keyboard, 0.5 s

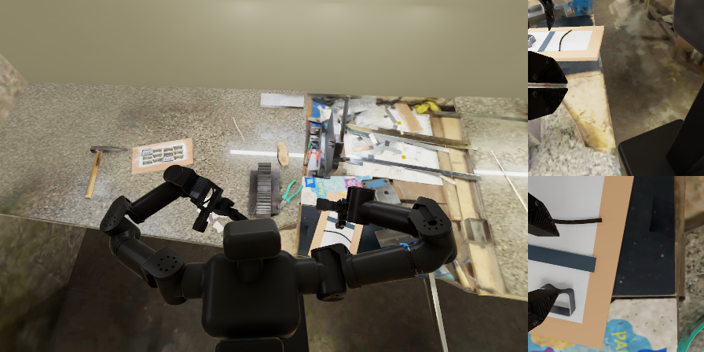R 315 1211 437, 4 98 17, 19 -18 97, 61. L -94 1100 373, 62 75 -25, -69 67 29, 5. Camera 1289, -2 88 47, 100 2 0

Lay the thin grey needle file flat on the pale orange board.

R> a230 r87 w85 i30 q51 j5 L> x5
